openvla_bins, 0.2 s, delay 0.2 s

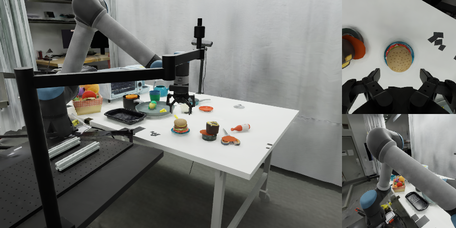R 50 -6 1292, 0 94 33, -98 -7 19, 85. Camera 524, 0 -94 -33

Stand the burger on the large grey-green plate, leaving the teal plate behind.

128 129 128 128 128 128 254
